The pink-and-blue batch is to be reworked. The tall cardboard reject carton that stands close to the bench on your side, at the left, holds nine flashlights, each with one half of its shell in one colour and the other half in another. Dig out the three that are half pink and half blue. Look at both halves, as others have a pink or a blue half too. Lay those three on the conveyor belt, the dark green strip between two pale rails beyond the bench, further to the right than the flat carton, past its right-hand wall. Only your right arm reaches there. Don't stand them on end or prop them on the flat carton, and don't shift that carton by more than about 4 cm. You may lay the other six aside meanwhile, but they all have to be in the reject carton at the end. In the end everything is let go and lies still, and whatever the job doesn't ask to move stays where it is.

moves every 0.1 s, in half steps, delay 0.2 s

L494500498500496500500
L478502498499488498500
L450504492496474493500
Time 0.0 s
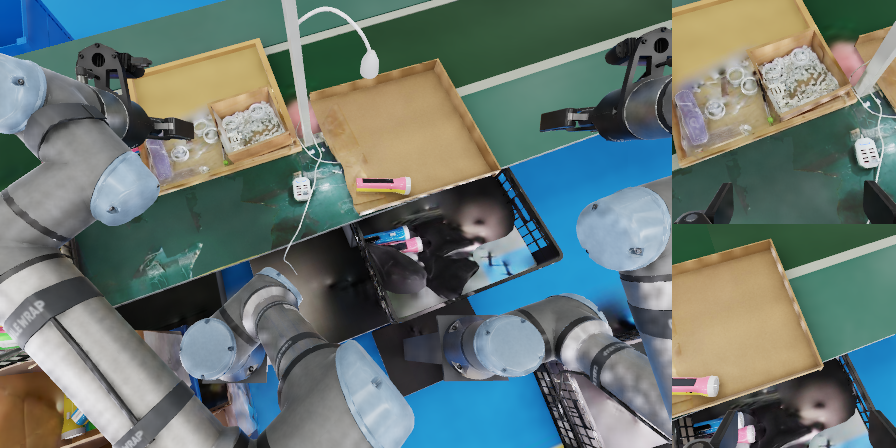C569 R599631349500587550600500499088 L415637349502589546600498499088

L417508484493456490500
L381510473491438483500
L350514458487420480500
L320516439486402475500
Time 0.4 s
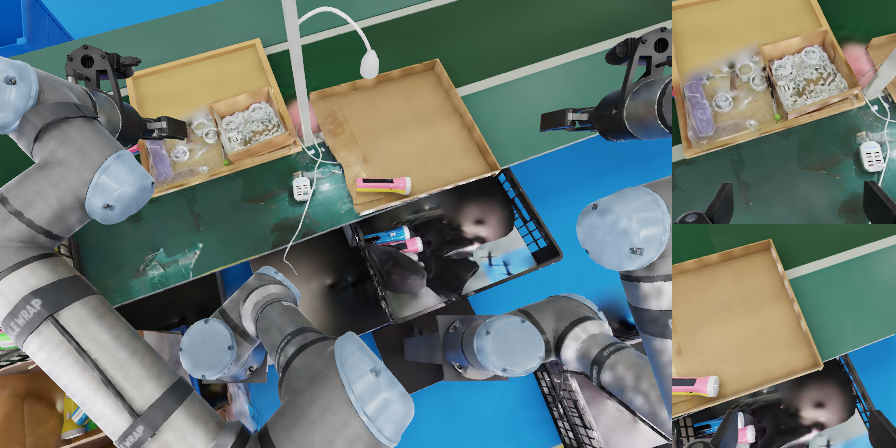C569 R599631349500587550600500499088 L409638348499589545599495511088

L298518415486386471500
L282520392486372469500
L271522364487362467500
L325518386489392474500
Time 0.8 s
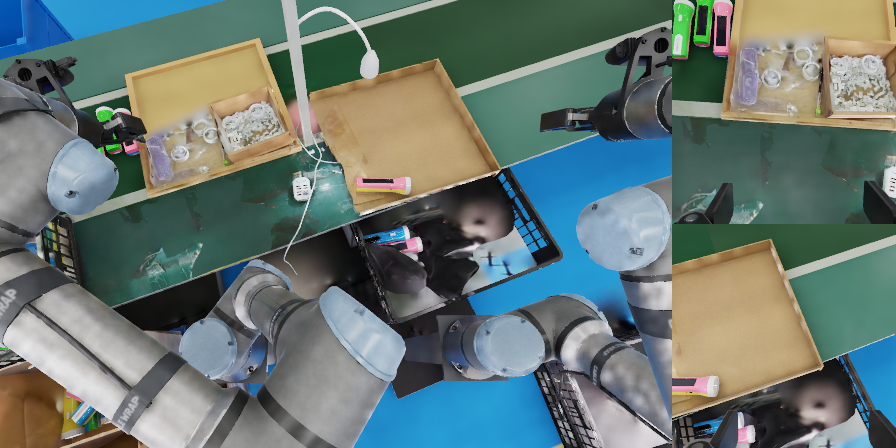C569 R599631349500587550600500499088 L387640341492592537585487551088

L325518365491384472500
L328520341491376472500
L320522305492360471500
L360518338493388475500
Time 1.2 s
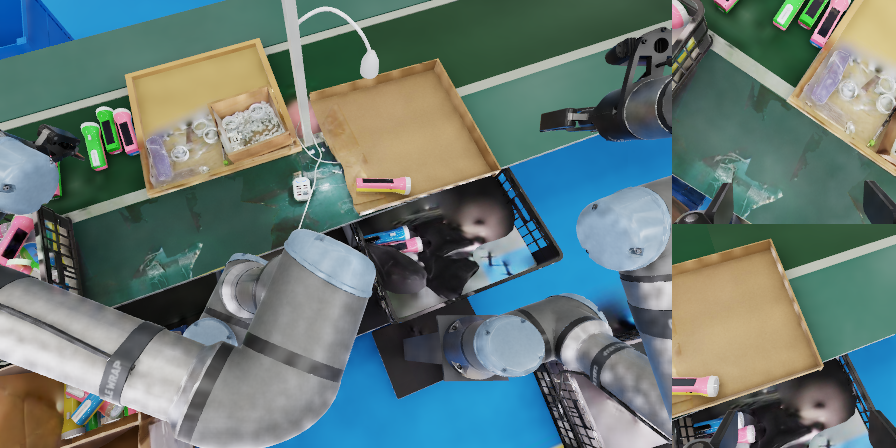C569 R599631349500587550600500499088 L364643325487595528547482586088

L365518314493380475500
L377520295495374476500
L381522265493362473500
L413518308495390480500
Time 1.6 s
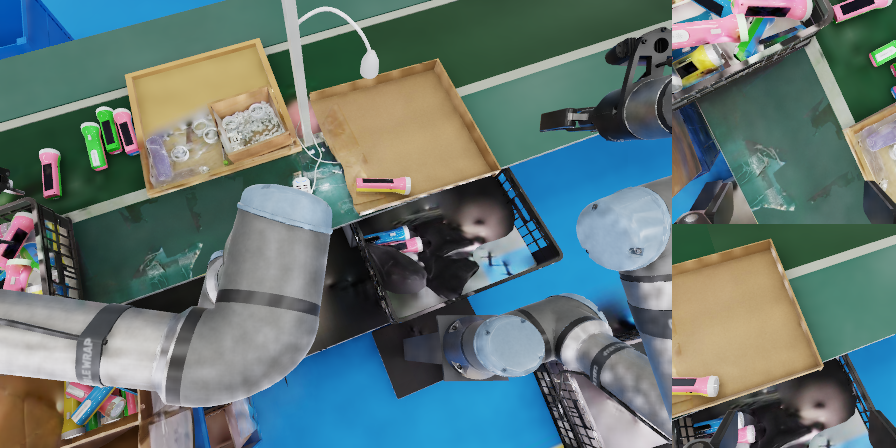C569 R599631349500587550600500499088 L345645304486598517496482598088

L425518294496386478500
L442518287495386480500
L453518271496378478500
L465518265495376480500
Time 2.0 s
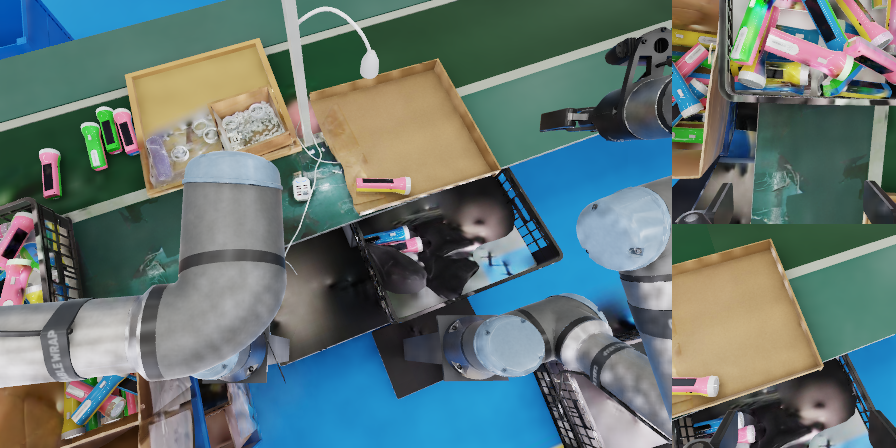C569 R599631349500587550600500499088 L334648278489599509447487584088

L481516273495382480500
L494516294495392482500
L504514322496408484500
L509510357497426489500
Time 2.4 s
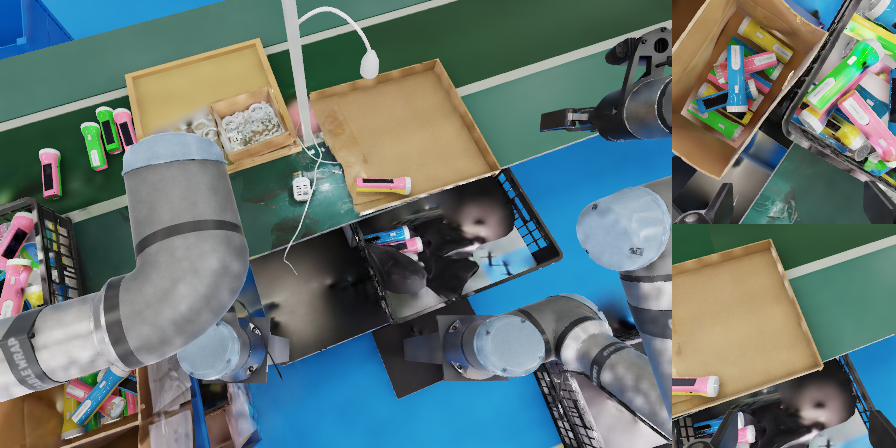C569 R599631349500587550600500499088 L330650251495600503412494548088

L510508397498446491500
L507504433497466495500
L505502462499480498500
L502500480499490498500
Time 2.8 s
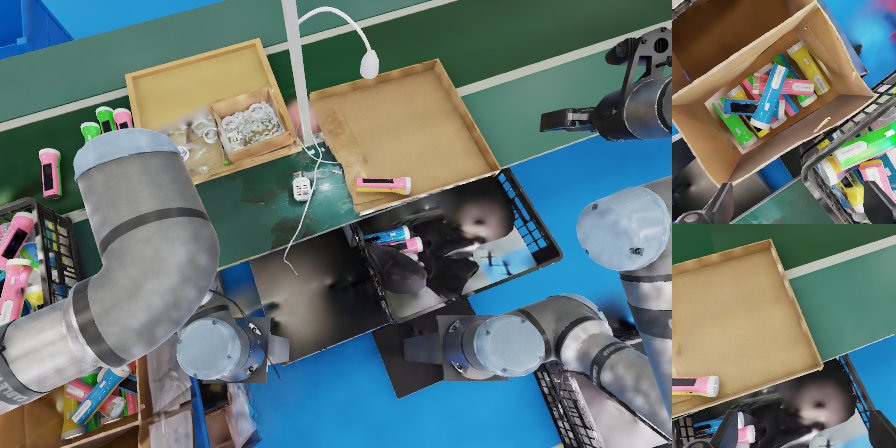C569 R599631349500587550600500499088 L331651235499600501402499520088

L501500490
L500500494
L499500496
hold
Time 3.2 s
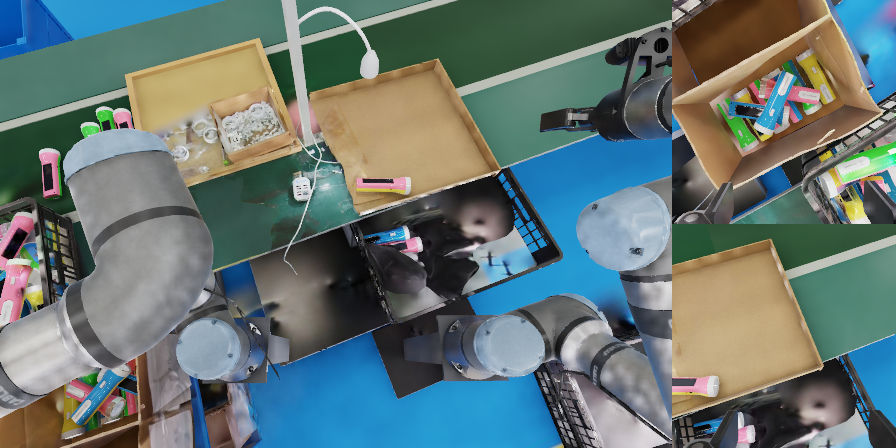C569 R599631349500587550600500499088 L331651233500600500401500516088

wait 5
L496510499500502500500
L488538492498508499500
L476578483496518499500
L466628475494528498500
L460672474492538498500
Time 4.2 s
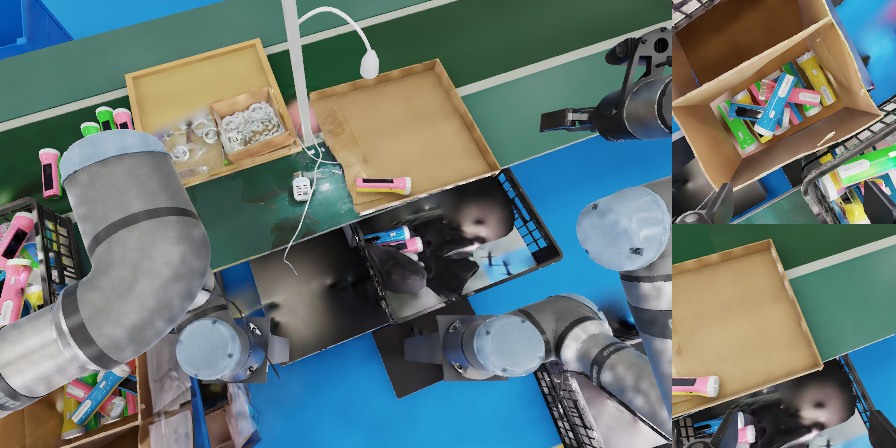C569 R599631349500587550600500499088 L330653231500600500402500517088

L464708475492544498500
L473732479491550495500
L487740488491552495500
L503732497492552493500
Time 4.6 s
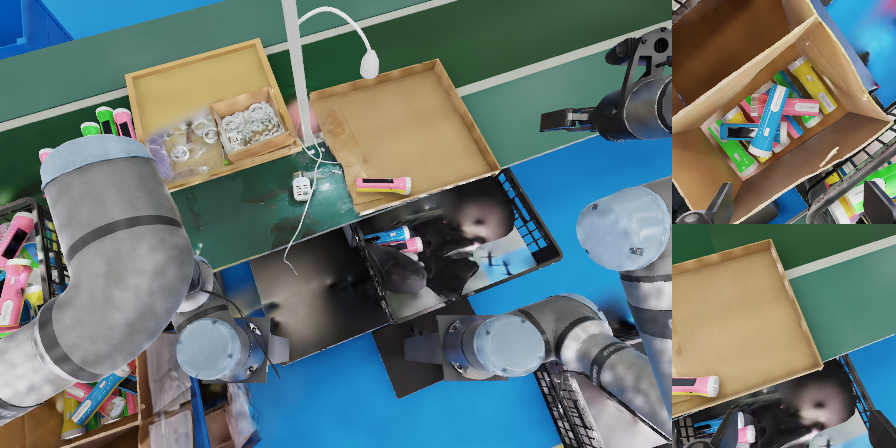C569 R599631349500587550600500499088 L325674228501600496405502532088

L517712505492548493500
L524678509492540493500
L524634511493530496500
L518586509497520497500
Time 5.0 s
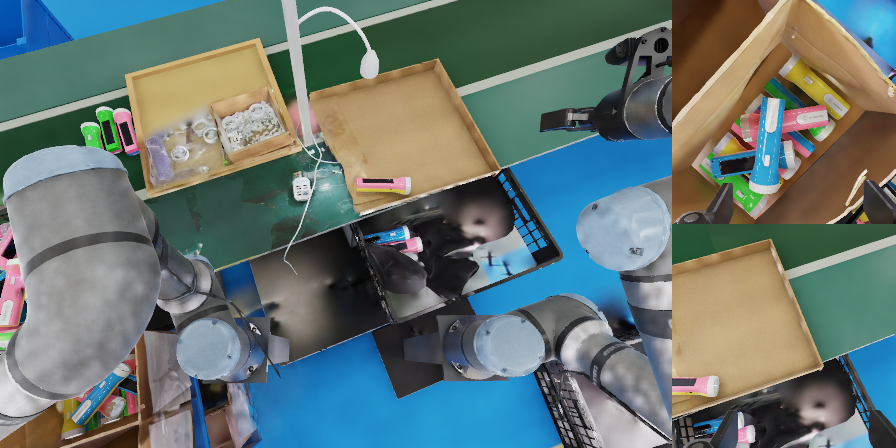C569 R599631349500587550600500499088 L326701227502600492414506551088

L512550508498512499500
L507526504500508500500
L505514504
L503506503
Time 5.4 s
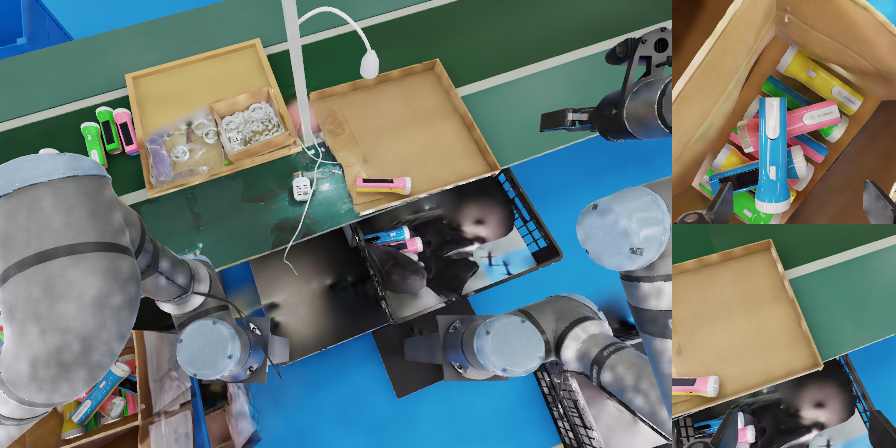C569 R599631349500587550600500499088 L328711228503600490419508558088

L501504502
hold
hold
hold
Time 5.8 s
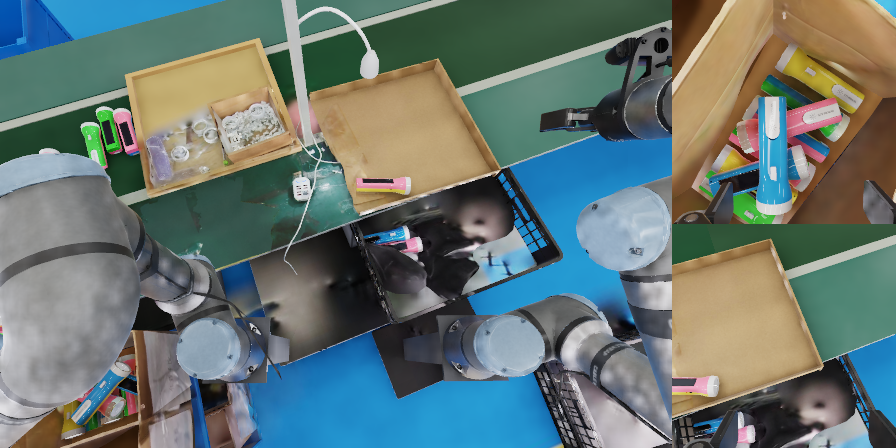C569 R599631349500587550600500499088 L328712228502600490419508559088

L502522499
L511574491501500496500
L527636485502498494500
L546686484503498490500
L564702488503498490500
L564676494502498492500
L551624498502500494500
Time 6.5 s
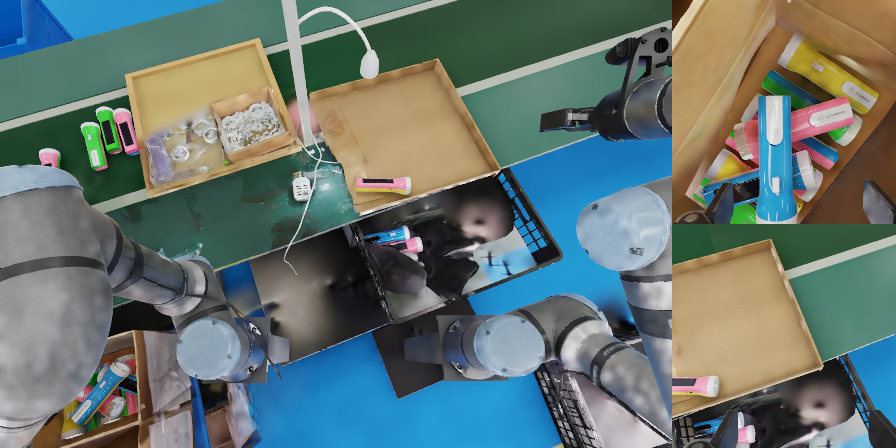C569 R599631349500587550600500499088 L332732226506599491419509558088

L535574502
L518538501
L510518501
L504508499
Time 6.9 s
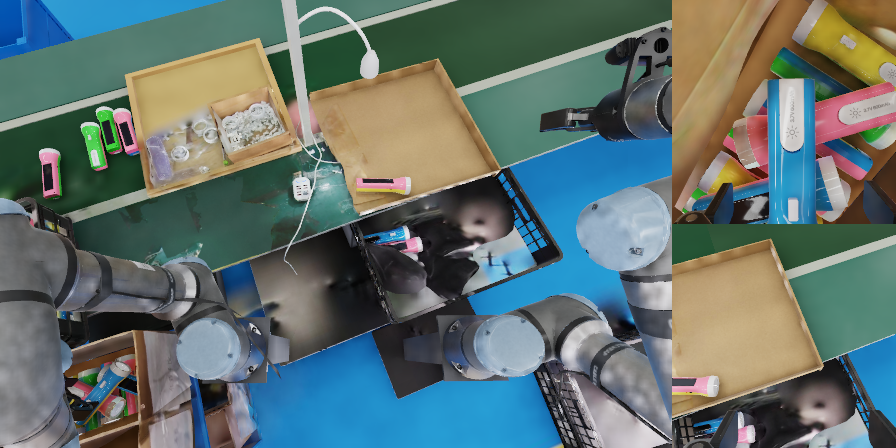C569 R599631349500587550600500499088 L337743226507599492419510558088

L502504499
hold
hold
hold
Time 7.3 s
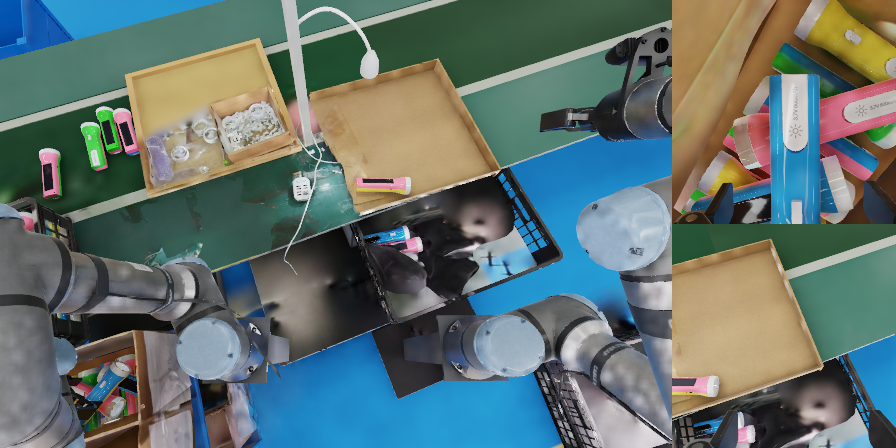C569 R599631349500587550600500499088 L337744226507599492419511558088

L502508501500500500466
L502514501500500500466
L502520501500500500466
L502522499
L502522499500500500478
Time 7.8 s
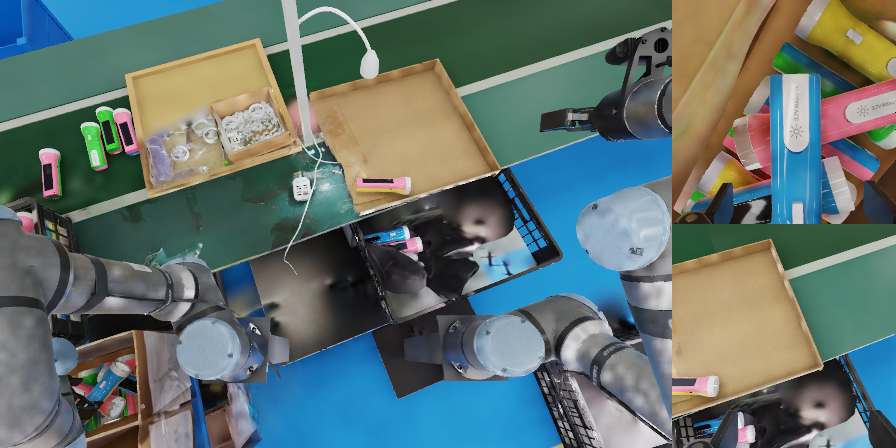C569 R599631349500587550600500499088 L337745226507599492419511558076

L502520499500500500493
L502520499
L502518501
L500516500
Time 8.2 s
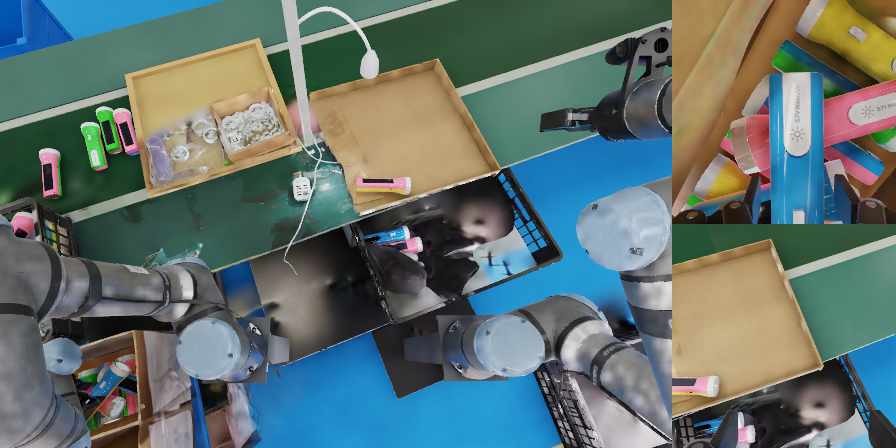C569 R599631349500587550600500499088 L338748226507599492419511558054

L500514500
L500514500
L500512500
L500510500
